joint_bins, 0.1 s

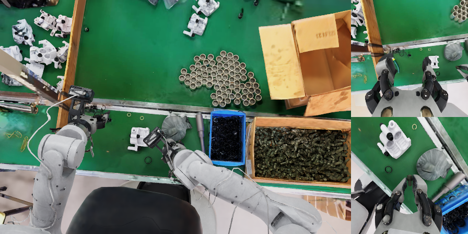R joints -49 -53 14 -114 -50 20 59, 302 -1 76, 29 41 -87, 81 -58 0, 14. L joints 96 -79 -88 -134 80 7 -80, 374 249 195, 61 -3 -79, -5 -100 0, 71. Camera 216 -45 1173, 18 3 -98, 15 -99 0

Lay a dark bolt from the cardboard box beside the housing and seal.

127 124 126 134 126 128 125 0 128 128 128 128 128 128 128 152
